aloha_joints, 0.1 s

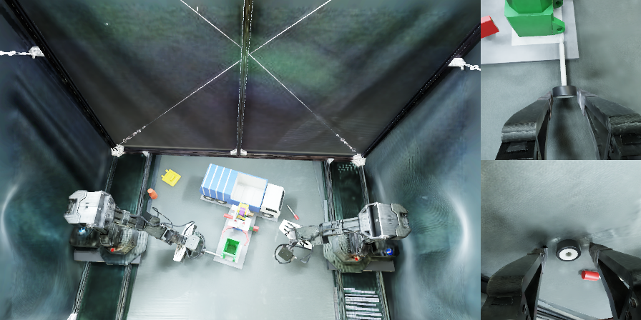R joints -2 -1 54 -17 45 -45, 56 -263 13, 21 -13 -97, 55 84 1, 44. L joints 1 1 65 32 -23 -18, -31 138 27, -19 -68 -71, -96 27 1, 27. Camera -218 11 1257, 44 -2 -90, 3 -100 3
[0.026, 0.018, 1.134, 0.554, -0.404, -0.310, 0.43, -0.043, -0.023, 0.940, -0.305, 0.785, -0.785, 0.70]

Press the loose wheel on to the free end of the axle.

[0.026, 0.018, 1.134, 0.554, -0.404, -0.310, 0.00, -0.053, -0.014, 0.940, -0.307, 0.783, -0.785, 0.58]
